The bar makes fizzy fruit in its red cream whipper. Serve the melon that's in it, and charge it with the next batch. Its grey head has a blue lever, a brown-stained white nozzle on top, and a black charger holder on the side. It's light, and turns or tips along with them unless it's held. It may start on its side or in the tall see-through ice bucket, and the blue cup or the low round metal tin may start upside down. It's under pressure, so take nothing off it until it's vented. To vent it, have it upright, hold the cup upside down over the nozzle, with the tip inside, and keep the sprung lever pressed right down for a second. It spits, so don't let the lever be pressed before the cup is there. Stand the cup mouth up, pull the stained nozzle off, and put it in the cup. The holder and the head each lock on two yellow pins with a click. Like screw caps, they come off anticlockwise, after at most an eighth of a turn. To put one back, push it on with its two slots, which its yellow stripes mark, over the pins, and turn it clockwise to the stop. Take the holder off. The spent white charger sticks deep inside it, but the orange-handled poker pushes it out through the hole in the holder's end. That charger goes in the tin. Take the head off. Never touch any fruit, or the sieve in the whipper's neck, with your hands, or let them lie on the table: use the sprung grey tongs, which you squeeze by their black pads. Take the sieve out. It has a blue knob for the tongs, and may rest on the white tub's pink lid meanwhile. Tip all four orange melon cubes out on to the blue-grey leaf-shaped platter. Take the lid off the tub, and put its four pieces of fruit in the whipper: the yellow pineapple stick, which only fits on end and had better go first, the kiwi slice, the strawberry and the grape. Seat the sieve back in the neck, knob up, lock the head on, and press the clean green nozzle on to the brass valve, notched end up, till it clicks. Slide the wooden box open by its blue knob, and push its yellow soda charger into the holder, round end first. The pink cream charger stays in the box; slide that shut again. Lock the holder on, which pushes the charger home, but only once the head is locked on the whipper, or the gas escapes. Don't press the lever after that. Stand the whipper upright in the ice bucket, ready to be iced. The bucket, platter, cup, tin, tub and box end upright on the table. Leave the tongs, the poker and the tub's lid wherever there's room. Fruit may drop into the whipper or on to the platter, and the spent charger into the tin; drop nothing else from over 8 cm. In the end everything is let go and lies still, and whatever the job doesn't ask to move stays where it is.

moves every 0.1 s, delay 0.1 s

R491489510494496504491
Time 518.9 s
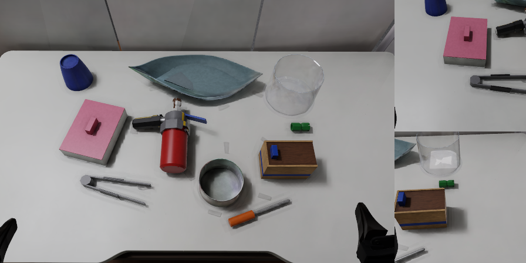C561 R573615277505552585600499494100 L423614273510557582599500487100

R482479520488492509491
R470470536481488513494
R463467547477486516500
R457475555476487515500
R454483558476487514500
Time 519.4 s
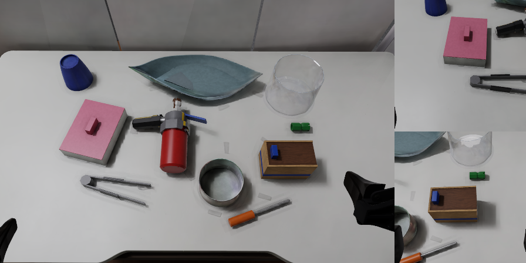C561 R561604291483571568598517507091 L423614273510557582599500487100

R451495558476490511500
R453502560478492509500
R449513555478492509500
R447520551478492508500
R445528545479493507500
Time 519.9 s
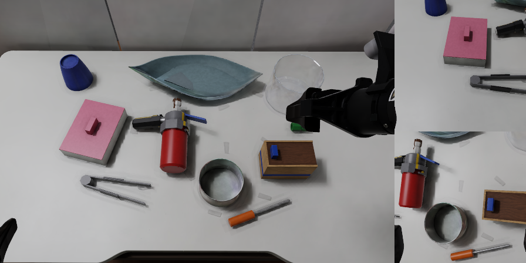C561 R542606315465586538594533511091 L423614273510557582599500487100

R445534542479494506500
R445539536480495505500
R445543532481495504500
R446549524481495503500
R447551520482495503500
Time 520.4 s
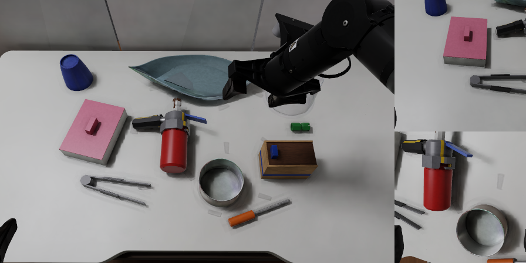C561 R519623331458590511591541507091 L423614273510557582599500487100

R449555514482496502500
R450557510482496501500
R452560503483497501500
R454561499483497500500
R459557495485497500500
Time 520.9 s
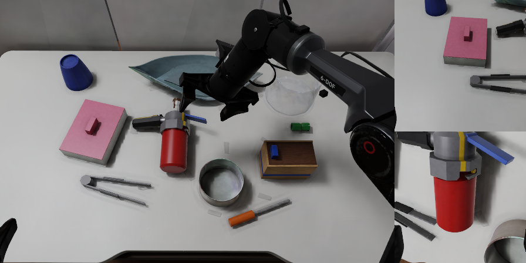C561 R500648335457589487590543501091 L423614273510557582599500487100

R464552494486497500500
R478532494491498500500
R489514495495499500500
R496502497
R497498499
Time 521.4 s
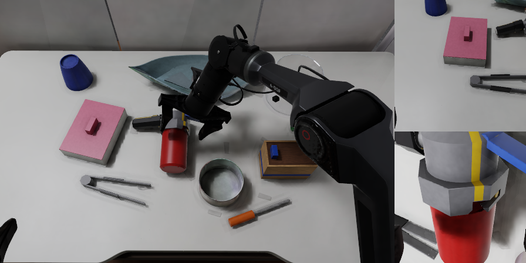C561 R491661334458588477590543497091 L423614273510557582599500487100

R498499498
R498499497
R499500497
R499500498
hold
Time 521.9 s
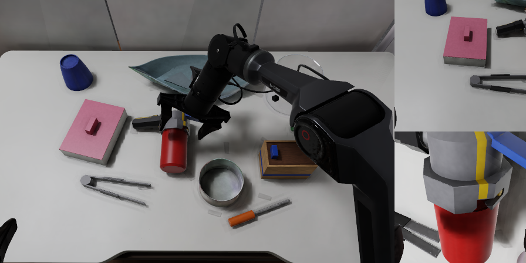C561 R491661334458588476590543498091 L423614273510557582599500487100

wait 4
R499505496501499500500
R498510492501498499500
R495519490
R492525489
R490528491
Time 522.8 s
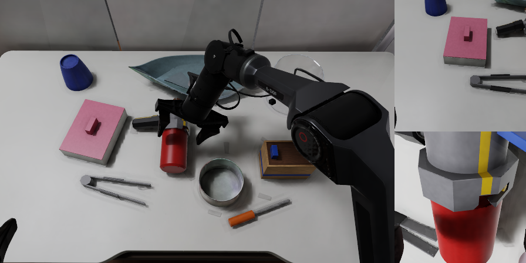C561 R489665331459588475591542499091 L423614273510557582599500487100

R489530492
R492524495
R494519496
R498511498
R500506499
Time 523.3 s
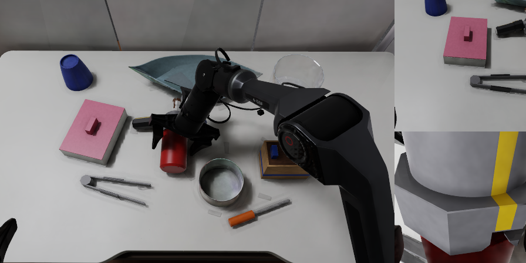C561 R486673328459588475591542499091 L423614273510557582599500487100

R501504500
R502504500
R502504500501499500462
R502503500501499499462
R501502500501500500476
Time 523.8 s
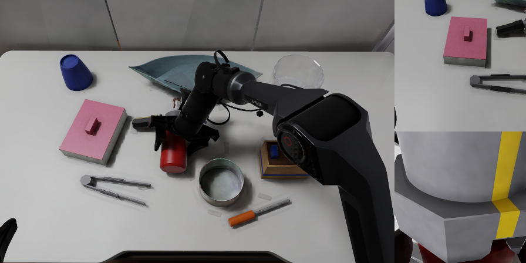C561 R486673328459588475591542500062 L423614273510557582599500487100

R501501500501500500491
R501501500501500500491
R500501500500500500491
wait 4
R501489500
R501478500
R502464503502500499490
R504449508505500498490
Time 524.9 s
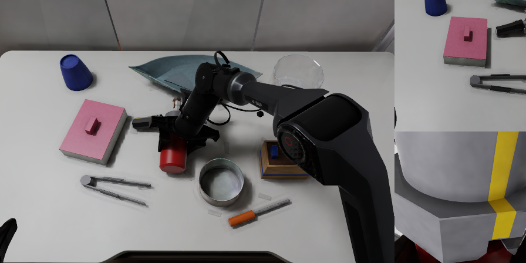C561 R487673327460588475591541499062 L423614273510557582599500487100

R508431523513500497490
R509419538521500497490
R513415547526502497490
R516416548527504496490
R520435552528507495490
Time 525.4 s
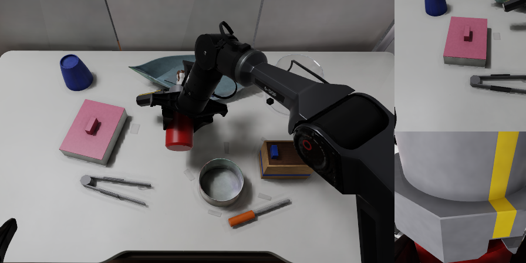C561 R492653338468595493594532507062 L423614273510557582599500487100

R523452558530509494490
R525464570537509494490
R527467582543509495490
R522459584548505498490
R516450582550501500490
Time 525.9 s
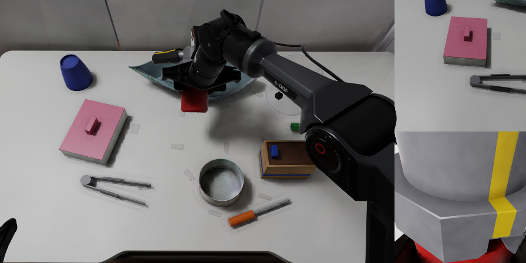C561 R501649361482592533598516510062 L423614273510557582599500487100

R503439571550493503490
R491431561550486505490
R474428542546478507490
R462427526543471509490
R452434503535465511490
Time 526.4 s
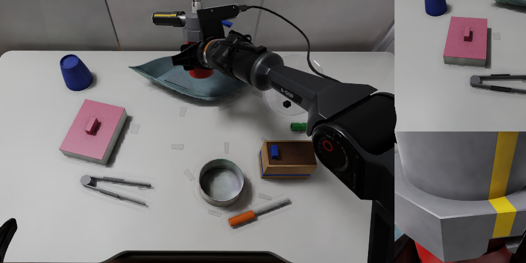C561 R499642380470564571593504536062 L423614273510557582599500487100

R447441486529461511490
R447453466521459511490
R449463453514457510490
R457483450510461509490
R463500454506466509490
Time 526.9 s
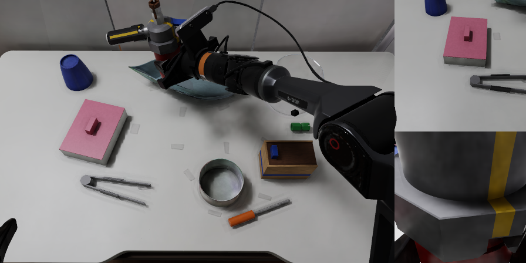C561 R480639366429546553559500580062 L423614273510557582599500487100

R471518461506472511490
R478533467506476513490
R486534472508481515490
R490526477509485518490
R493501490509492516490
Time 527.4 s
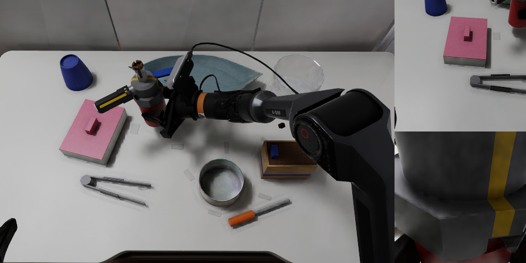C561 R472663348411538525528503596062 L423614273510557582599500487100

R494480502508497513490
R495466510507500510490
R495465512505501509490
R496467511505501509490
R496467511505501508490
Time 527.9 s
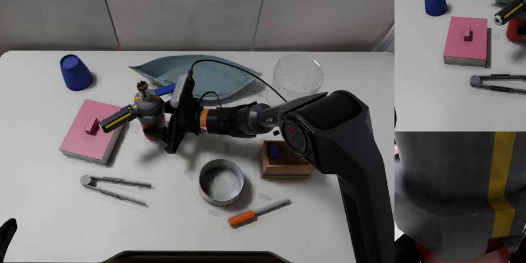C561 R472665345408533523525502597062 L423614273510557582599500487100

R496470510504501507490
R497476509504501505490
R498485505502500503490
R499494502
hold
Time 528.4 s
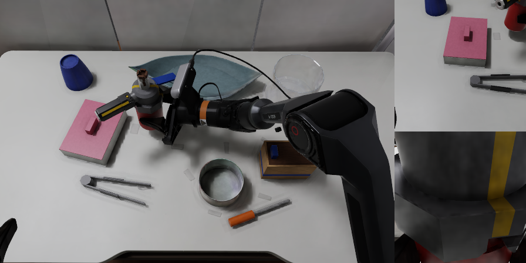C561 R470657348407526525526499597062 L423614273510557582599500487100

R500503499
R500503499
R500503499
R500502499
R500502499
R500502500
hold
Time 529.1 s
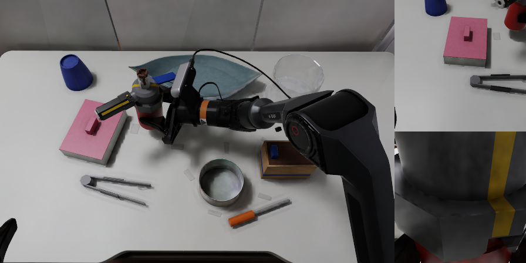C561 R470657348407526525525500597062 L423614273510557582599500487100

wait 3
R501508500
R501515499
R501523499
R502527499
R501522500
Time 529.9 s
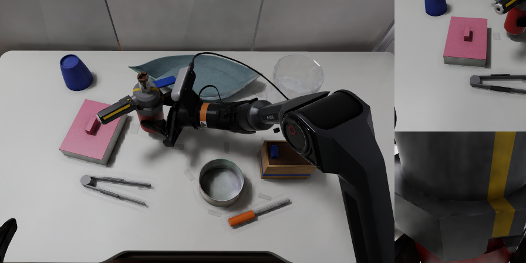C561 R471663348407528524525500597062 L423614273510557582599500487100

R501516501
R500507502
R500503501
R500503500
R500503500
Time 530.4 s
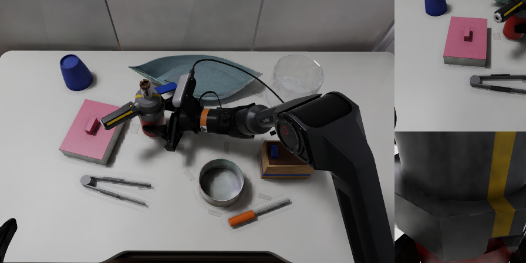C561 R471666348407527524525500597062 L423614273510557582599500487100

R500503500
R501503500
R501503500
R501503499
R500503499
R500503499
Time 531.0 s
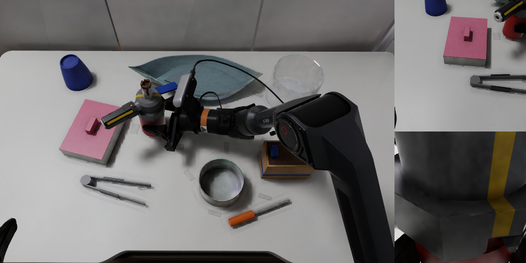C561 R471666348406526525525500597062 L423614273510557582599500487100

R501503499
R501503499
R501503499
R500502499
R500502499
R501502499
R501502500
R501502500
R500502499
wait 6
R500503500 L504488515498502500488
R501504500 L508476529497505501488
R500504500 L512464550497507500494
R500504500 L514457563498508499500
R500504499499500499532 L513463573498507499500
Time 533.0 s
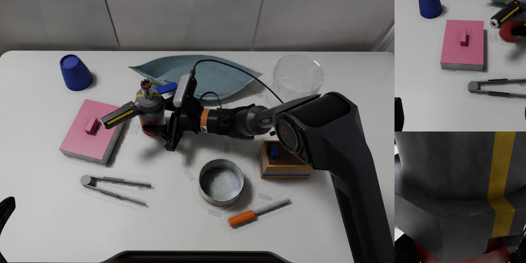C561 R471666348406525525525500597062 L425607285514563577598500481088

R500504500499500499532 L511470578499506499500
R509502498499500499521 L508481580499505498500
R517500495 L506488581499504498500
R526495492 L502498582499503498500
R530489491 L500505582499501498500
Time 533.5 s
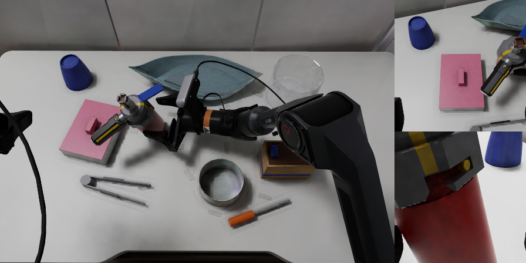C561 R475666348407525525527502596092 L428601316520567572597499474088

R528486492 L497514579499500499500
R523486491501498498500 L495520577
R513492491501498498500 L492529574499498500500
R506497492501498498500 L490533572499498500500
R502500494 L488539568499497500500
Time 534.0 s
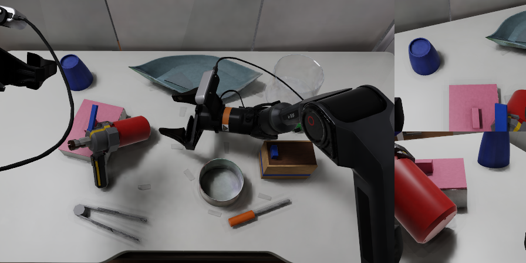C561 R483661347407525526528501596092 L426613346520571567597497474088

R501501495 L487544564499496500500
R501501495 L486549558499496501500
R501501495 L484553555498496502500
R500501496 L483557549498496502500
R500501497 L482560545498495503500
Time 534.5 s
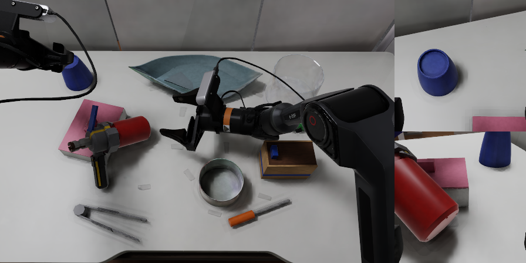C561 R483661346407525525527501596092 L421635368516575564598498478088

L483557538498495503500
L484553533498496503500
L489532522500497501500
L493514513
L497500507
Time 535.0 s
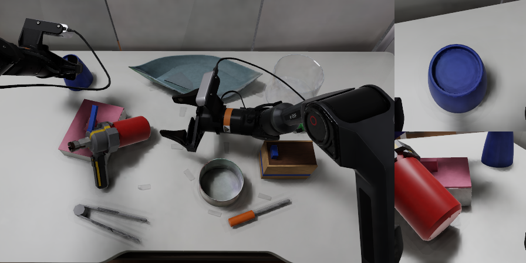C561 R483661345407526525526500597092 L416655378511579561598500481088

L498496506
L498496506
L498497505
L499498504
L499500502
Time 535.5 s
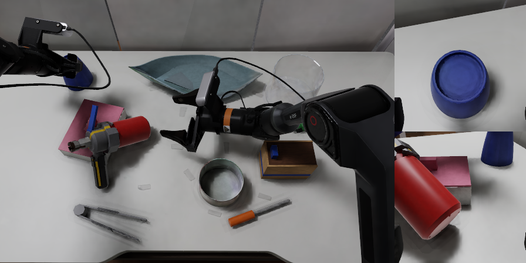C561 R483661345407526525526500597092 L416654379511577563598500482088

hold
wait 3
L500508505
L501515511
L501523516
L502527518
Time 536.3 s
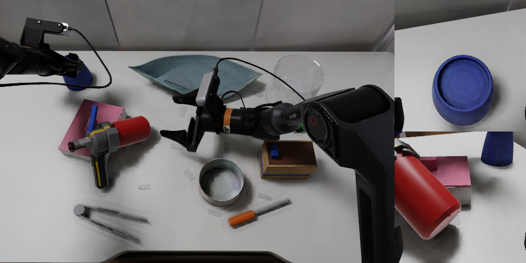C561 R483661345407526525526500597092 L415658382511577563599500483088

L502522516
L503516512
L503507507
L504502503
L504499501
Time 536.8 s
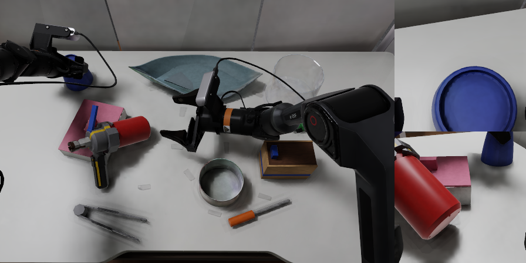C561 R483661345407526525526500597092 L414665387510577562599500484088

L504499501
L504499500500501500460
L504499500500501500460
L504500500500501501475
L504500500500501501490
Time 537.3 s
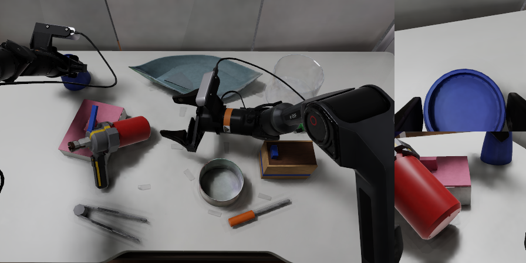C561 R483661345407526525526500597092 L415665387510577563599500484060

L502500500500501500490
L501500500500500500490
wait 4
R505491483501498493493
R509483465503497486493
R507483457505496482500
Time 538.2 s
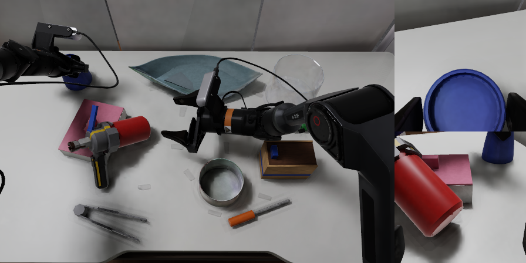C561 R485658341408532525526498597086 L416665387510577563599500483060

R503488458506495480500
R489503469510495474500
R478514478514496467500
R473513483519497463500
R473505487523499462500
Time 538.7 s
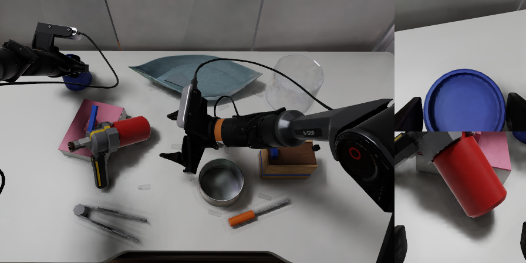C561 R481659327425561525512476596086 L416665387510577563599500483060

R479489490526501465500
R483479491527503468500
R481483500523504476500
R475490510518504483500
R465503520516505488500
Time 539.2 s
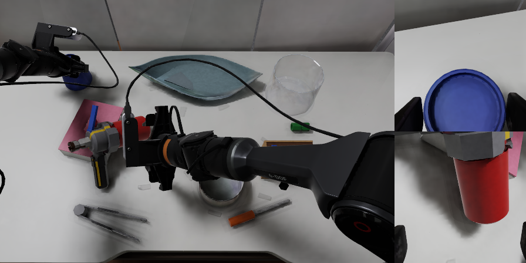C561 R471653324453574548495443582086 L416665387510577563599500483060

R458516525514505489500
R469516517510504492500
R484510509505502496500
R495503504
R497500503
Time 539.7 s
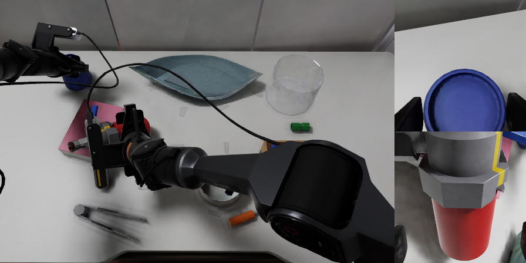C561 R462657329462572558491434575086 L416665387510577563599500483060

R497501503
R498501503
R498501502
hold
hold
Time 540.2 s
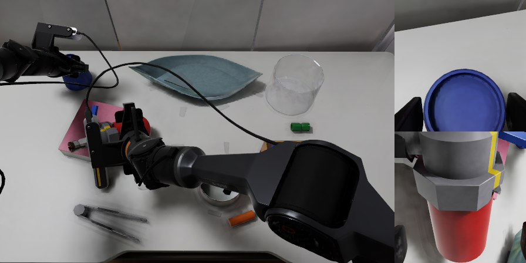C561 R461657330462571559492434575086 L416665387510577563599501483060

hold
hold
R499505504497499497500
R497509508495498494500
R495516514495497493500
R496522518495498493500
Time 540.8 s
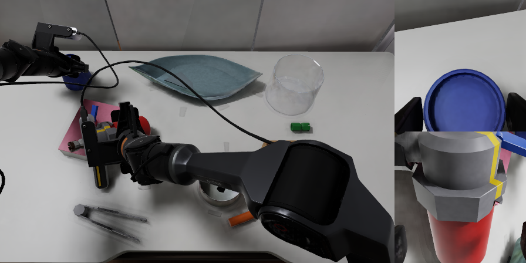C561 R459659332463574556487436576086 L416665387510577563599501483059

R496525520497500496500
R495524519
R495518514
R496512511
R498506507
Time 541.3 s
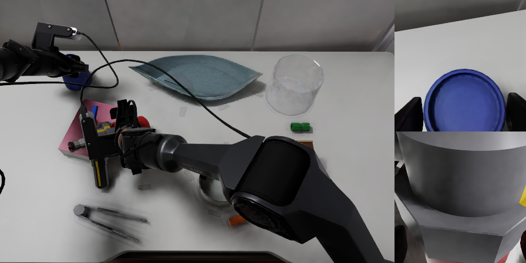C561 R457669338467577554484439578086 L416665387510577563599501483059

R499502504
R500500502
R500499502
R500499502499499501467
R500499502499499501467
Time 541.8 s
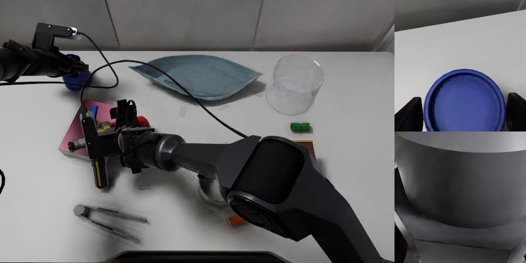C561 R457669339468577554484439578072 L416665387510577563599501483059

R499499502500499501480
R500500500500500501491
R499500500500500501491
R499500500500500501491
hold
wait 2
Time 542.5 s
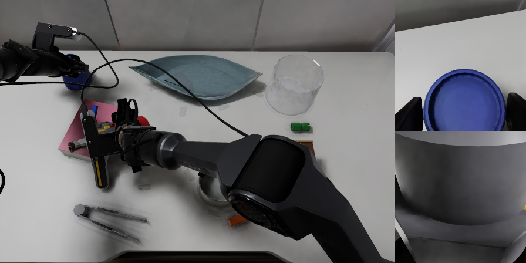C561 R457669339467577554484439578062 L416665387510577563599501483059

hold
R500489499
R501477499
R502466502500502503490
R503455505501504507490
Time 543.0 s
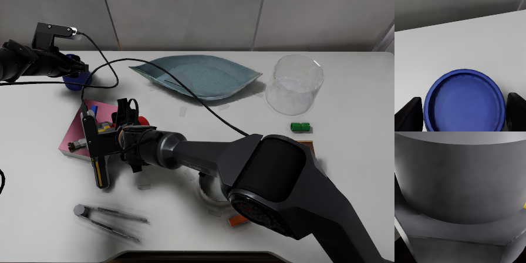C561 R458669338468579552483441579062 L416665387510577563599501483059

R503450510500507517490
R503449514499510527490
R502456508494510533490
R502462501490508534490
R502472486483505532490
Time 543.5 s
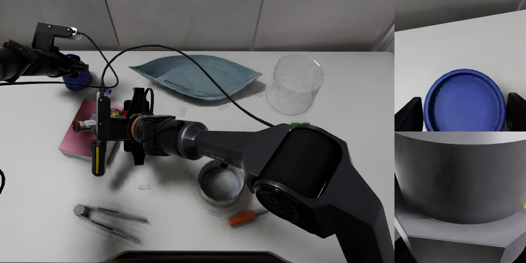C561 R462661341455573551511447584062 L416665387510577563599501483059

R502479475479503530490
R501490466475501529490
R499498463473501529490
R503497476479505531490
R507491492486510533490
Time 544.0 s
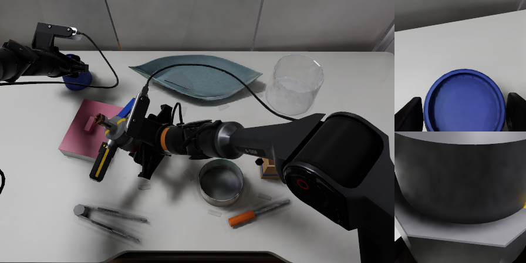C561 R467666326433568529529489595062 L416665387510577563599501483059

R521484520498521532490
R534483538506529528490
R544484546513531520490
R550485548515531513490
R534485535513521507490
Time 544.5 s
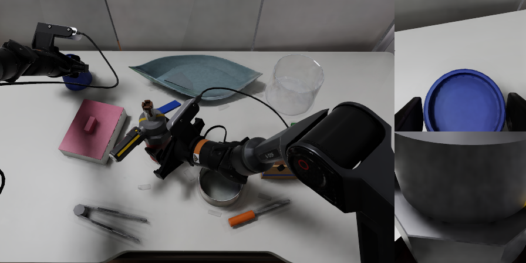C561 R480666335428545553561505579062 L416665387510577563599501483059

R517485521510511504490
R503485511507503502490
R496484505507500502490
R495484505506500502490
R495484505506500502490
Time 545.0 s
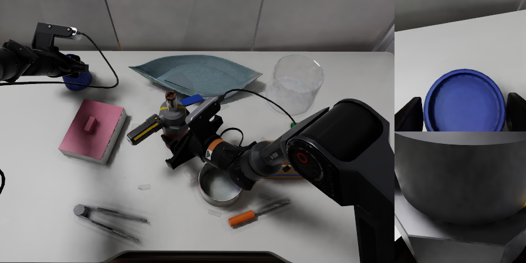C561 R486666340434543562569502572062 L416665387510577563599501483059

R495485504505499502490
R495486503504499502490
R496488503503500502490
R496490503503500502490
R497493502
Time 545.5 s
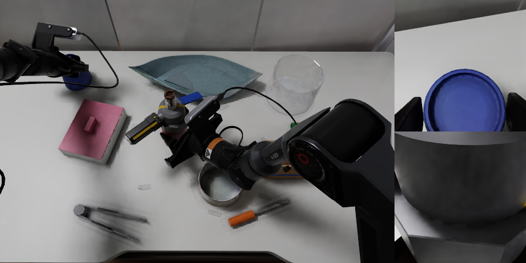C561 R485664340433540563569501573062 L416665387510577563599501483059

R499496502
R500499501
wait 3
R500504501
R500508500
R500512500
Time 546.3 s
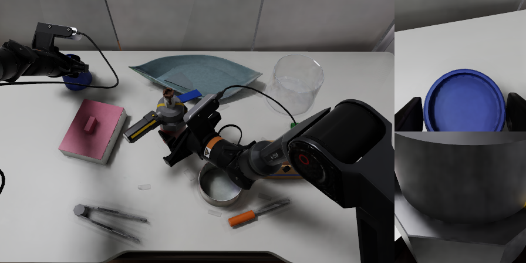C561 R485662341432537564569500573062 L416665387510577563599501483059

R501518499
R501518498
R502516499
R502511499
R501508499
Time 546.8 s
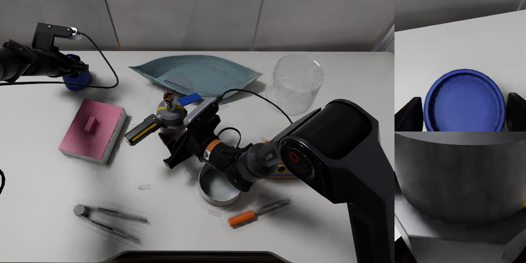C561 R485666341432537564569500573062 L416665387510577563599501483059

R501507499
R502507499
R502508499
R502508499
R502507499
R501505500
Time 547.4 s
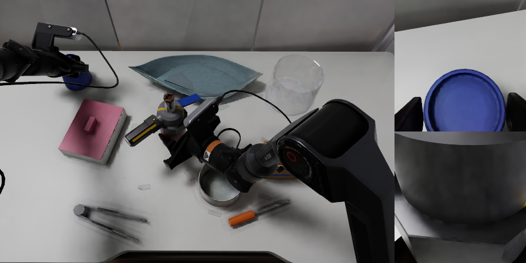C561 R484666341432537564569500573062 L416665387510577563599501483059

R501504499
R502504499
R502504499
R501504499
R501504499
R501504499
R501503499
R501503499
R501503499
R501503499
R501503499
R501503499
R501503499
R500502499
R501502499
R501502499
R500502499
R500503500498500500490
R500505500
R500504500
R500504500
R500504500498500499514
R500504500498500499505
R500504500
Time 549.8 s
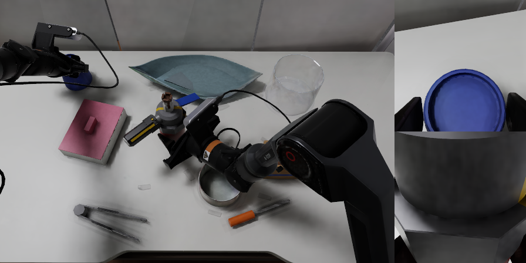C561 R484666341432537564569501573070 L416665387510577563599501483059

R501504499
R501503499
hold
hold
hold
